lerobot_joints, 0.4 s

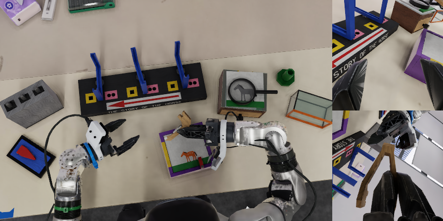R joints -27 -47 0 -10 -72 -72 -9, 245 -40 155, 18 96 -21, -48 28 83, 6. L joints -8 34 4 -17 -32 35 -51, 277 94 90, 48 -84 -25, -81 -53 25, 60. Camera 70 17 958, 28 -3 -96, -11 -99 0
{"right_j1.pos": -27.0, "right_j2.pos": -47.2, "right_j3.pos": 0.2, "right_j4.pos": -10.4, "right_j5.pos": -72.4, "right_j6.pos": -71.9, "right_j7.pos": -9.1, "right_grip.pos": 8, "left_j1.pos": -7.6, "left_j2.pos": 34.1, "left_j3.pos": 4.2, "left_j4.pos": -16.9, "left_j5.pos": -32.4, "left_j6.pos": 34.6, "left_j7.pos": -51.2, "left_grip.pos": 74}

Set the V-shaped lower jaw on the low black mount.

{"right_j1.pos": -40.0, "right_j2.pos": -43.9, "right_j3.pos": 4.8, "right_j4.pos": -3.7, "right_j5.pos": -102.7, "right_j6.pos": -67.0, "right_j7.pos": -44.1, "right_grip.pos": 0, "left_j1.pos": -21.8, "left_j2.pos": 32.3, "left_j3.pos": 10.4, "left_j4.pos": -14.7, "left_j5.pos": -52.1, "left_j6.pos": 60.4, "left_j7.pos": -47.2, "left_grip.pos": 73}
